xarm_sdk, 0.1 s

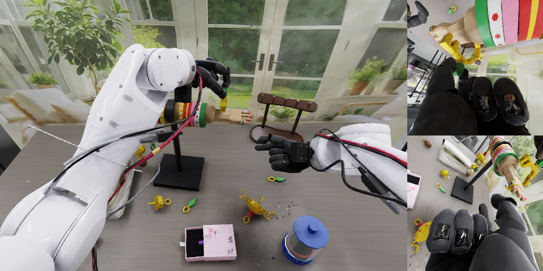R 513 -161 262, 52 85 10, -20 0 98, 22, tips -16 -137 204, -5 -158 197, -10 -117 108, 4 -115 106, 15 -113 97. L 613 -69 367, -12 -70 -70, 99 -13 -4, 15, tips -8 144 196, -1 154 181, -8 129 111, 4 125 96, 20 119 86. Camera 87 -21 690, 73 2 -68, 2 -100 -1
right.set_servo_cartesian([512.7, -161.5, 262.5, 84.2, 9.8, 147.8])
right.set_gripper_position(189)
right.move_thumb(-16.3, -137.1, 203.8)
right.move_index(-4.9, -157.9, 197.2)
right.move_middle(-9.6, -117.4, 108.1)
right.move_ring(4.3, -115.4, 106.5)
right.move_little(15.2, -112.7, 96.5)
left.set_servo_cartesian([613.2, -68.6, 366.9, -176.6, 45.3, 85.2])
left.set_gripper_position(136)
left.move_thumb(-8.4, 143.9, 195.7)
left.move_index(-1.2, 154.5, 180.8)
left.move_middle(-8.2, 128.7, 111.0)
left.move_ring(4.3, 125.2, 96.5)
left.move_little(20.3, 118.6, 86.3)

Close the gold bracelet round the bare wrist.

right.set_servo_cartesian([512.7, -161.5, 262.3, 84.1, 9.7, 147.8])
right.set_gripper_position(210)
right.move_thumb(-15.9, -137.7, 203.6)
right.move_index(-4.7, -157.4, 196.9)
right.move_middle(-9.7, -117.5, 108.0)
right.move_little(15.1, -112.8, 96.4)
left.set_servo_cartesian([598.0, -65.0, 356.9, -176.3, 44.9, 85.5])
left.set_gripper_position(0)
left.move_thumb(-8.6, 144.2, 195.6)
left.move_middle(-8.1, 128.7, 111.0)
left.move_ring(4.3, 125.1, 96.5)
left.move_little(20.2, 118.7, 86.2)
